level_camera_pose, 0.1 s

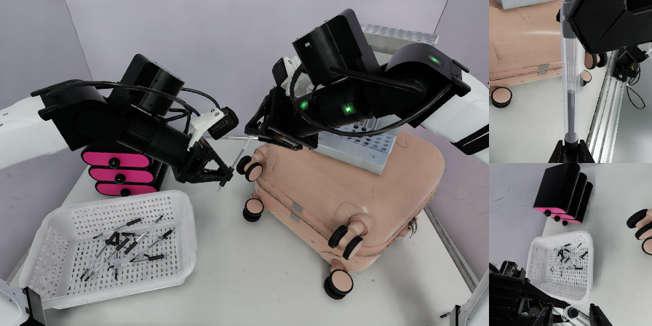R 28 282 408, -63 61 47, 76 59 26, 27. L -28 349 375, 78 62 10, 34 -28 -90, 8. Camera 685, 1 65 76, 100 -2 0
R507570352437561547576559526027 L493587344578562510534472410008

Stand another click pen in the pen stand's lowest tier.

R507571352437562547577559526028 L493587344578562510534472410000
